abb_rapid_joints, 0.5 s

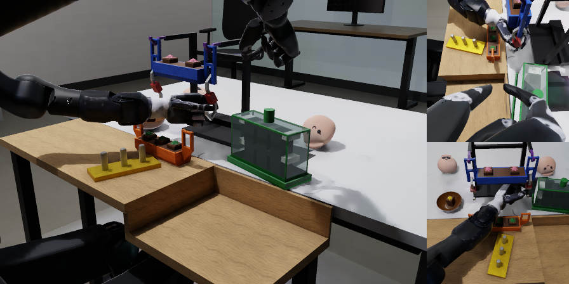R joints -105 -68 118 3 77 6 4, 514 -246 279, 1 70 -71, 100 -1 0, 13, tips -4 99 166, -4 132 182, -15 93 120, -33 96 122, -55 97 119. L joints -53 9 -52 39 -43 -6 15, 583 -89 132, 6 -100 1, 100 6 1, 4, tips 0 117 156, 0 146 165, 8 104 106, 27 105 107, 46 109 110. Camera -155 -801 418, 67 66 -34, 70 -72 -1
T_ROB_R: MoveAbsJ [-105.1,-68.1,118.3,3.3,76.5,5.6,4.4], vmax, fine, tool0;
T_ROB_R: g_MoveTo 13.5;
T_ROB_R: Set_thumb [-3.6,99.0,166.4];
T_ROB_R: Set_index [-3.6,132.3,182.4];
T_ROB_R: Set_middle [-15.5,92.8,119.7];
T_ROB_R: Set_ring [-33.3,95.6,122.1];
T_ROB_R: Set_little [-54.7,96.5,119.4];
T_ROB_L: MoveAbsJ [-53.2,9.3,-52.2,39.3,-43.0,-6.0,14.9], vmax, fine, tool0;
T_ROB_L: g_MoveTo 4.1;
T_ROB_L: Set_thumb [0.0,116.8,156.1];
T_ROB_L: Set_index [0.1,146.1,165.1];
T_ROB_L: Set_middle [8.4,103.8,106.2];
T_ROB_L: Set_ring [27.1,104.9,106.9];
T_ROB_L: Set_little [45.7,109.4,109.6];

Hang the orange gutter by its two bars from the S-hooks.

T_ROB_R: g_MoveTo 18.0;
T_ROB_R: Set_thumb [-3.6,99.9,166.0];
T_ROB_R: Set_index [-3.6,131.9,182.3];
T_ROB_L: MoveAbsJ [-53.0,9.1,-52.0,39.6,-42.9,-6.1,14.7], vmax, fine, tool0;
T_ROB_L: g_MoveTo 18.0;
T_ROB_L: Set_thumb [0.0,116.5,156.2];
T_ROB_L: Set_index [0.0,151.6,166.4];
